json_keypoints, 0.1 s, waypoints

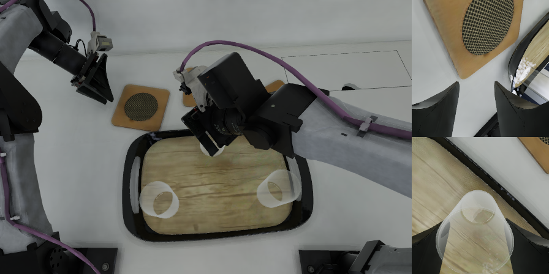R 288 -10 112, 41 43 -81, 72 -69 0, 67. L 417 287 63, -15 -64 -76, -24 -72 65, 43. Camera 72 1 576, 40 1 -92, 1 -100 -1
{"right": {"points": [239.6, -61.1, 208.7, 257.0, 20.3, 111.9, 320.0, -40.1, 111.8]}, "left": {"points": [434.7, 363.6, 153.7, 409.8, 264.6, 83.3, 424.7, 310.0, 42.3]}}

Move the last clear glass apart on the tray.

{"right": {"points": [238.1, -62.4, 193.5, 246.1, 23.1, 94.1, 323.4, -50.7, 94.3]}, "left": {"points": [435.1, 363.6, 153.7, 409.9, 264.7, 83.1, 424.6, 310.0, 42.3]}}
